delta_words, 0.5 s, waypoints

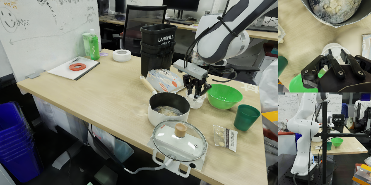R 260 414 620, 0 100 0, -58 0 81, 32. Camera 465, 2 54 84, 100 -4 0

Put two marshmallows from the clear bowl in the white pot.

R near 3 tipaway 0 close 9
